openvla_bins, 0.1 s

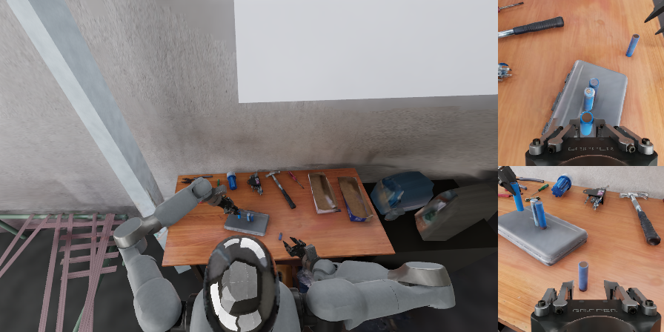R 201 387 1222, -36 -17 92, 89 -34 29, 42. L -55 256 1286, 58 49 64, 9 75 -66, 17. Camera 1256, -1 -66 -75

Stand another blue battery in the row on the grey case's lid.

127 128 128 128 128 129 108 131 132 133 128 127 127 0
